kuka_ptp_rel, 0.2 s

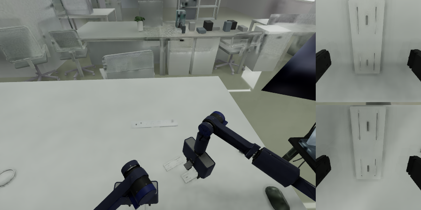R joints -10 81 33 -66 45 94 -74, 601 -160 53, 0 1 -100, 88 47 0, 73. L joints 31 109 -42 -79 -11 112 -56, 459 80 53, 0 0 -100, 3 -100 0, 73. Base. Camera 253 1 742, 76 1 -64, 1 -100 -1

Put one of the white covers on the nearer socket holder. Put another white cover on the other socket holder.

R: PTP_REL {A1 -0.49, A2 0.00, A3 0.00, A4 0.19, A5 -0.34, A6 -0.84, A7 -0.05}
R: GRIP(64.4)
L: PTP_REL {A1 0.30, A2 -0.07, A3 0.00, A4 0.44, A5 0.03, A6 -0.96, A7 0.13}
L: GRIP(63.3)
